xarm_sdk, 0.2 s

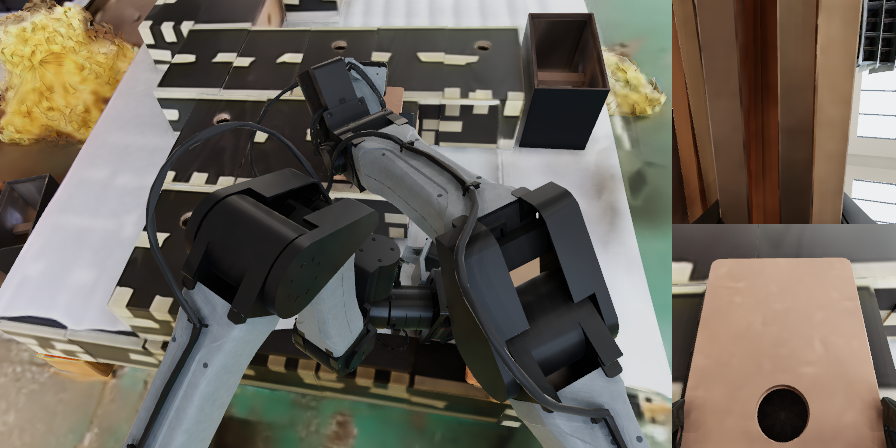R 583 130 141, 80 5 -60, 5 -100 -3, 94. L 354 -72 51, 23 -95 -22, 2 -22 97, 37. Camera 52 0 648, 55 22 -80, 21 -97 -12
right.set_servo_cartesian([583.1, 129.5, 140.9, -177.6, -53.4, 0.7])
right.set_gripper_position(814)
left.set_servo_cartesian([354.4, -72.1, 50.9, 102.8, -1.7, 13.6])
left.set_gripper_position(318)

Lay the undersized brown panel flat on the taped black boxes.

right.set_servo_cartesian([579.6, 127.0, 121.1, -179.4, -52.2, 2.2])
right.set_gripper_position(793)
left.set_servo_cartesian([355.3, -72.1, 49.2, 103.3, -1.7, 13.6])
left.set_gripper_position(422)
